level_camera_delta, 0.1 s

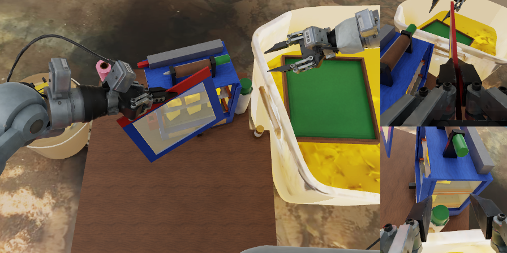R 197 690 476, -81 58 5, -15 -29 94, 46. L -36 607 339, 86 39 34, 45 -25 -86, 4. Camera 969, 0 92 40, 100 0 0

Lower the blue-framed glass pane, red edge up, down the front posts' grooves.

R493492542506491494499 L541463531511513513496
